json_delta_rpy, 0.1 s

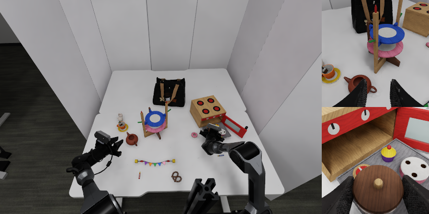R 473 -244 79, 81 -35 -47, -42 -91 -3, 55. L 303 305 255, 77 -46 -44, -51 -86 -1, 26. Camera -129 78 961, 68 1 -73, 0 -100 -2

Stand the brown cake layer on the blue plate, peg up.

{"right": {"position": {"x": 0.6, "y": 24.4, "z": 13.5}, "rotation": {"roll": 2.2, "pitch": -1.8, "yaw": 5.2}, "grip": 0.44}, "left": {"grip": 0.27}}
